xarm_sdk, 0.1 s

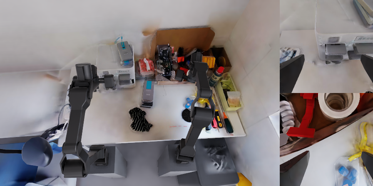R 423 -310 105, 28 -12 -95, -40 -92 0, 78. L 353 214 277, 77 -2 -64, -1 -100 2, 85. Camera -120 -2 940, 50 0 -87, -2 -100 -2
right.set_servo_cartesian([422.8, -310.3, 105.2, -179.8, -17.8, -23.5])
right.set_gripper_position(775)
left.set_servo_cartesian([353.1, 213.9, 277.2, 178.1, -50.3, 0.9])
left.set_gripper_position(840)

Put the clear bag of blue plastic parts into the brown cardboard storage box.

right.set_servo_cartesian([378.8, -316.5, 85.3, -180.5, -16.1, -20.7])
left.set_servo_cartesian([353.1, 213.9, 277.2, 178.2, -50.3, 0.8])
left.set_gripper_position(846)
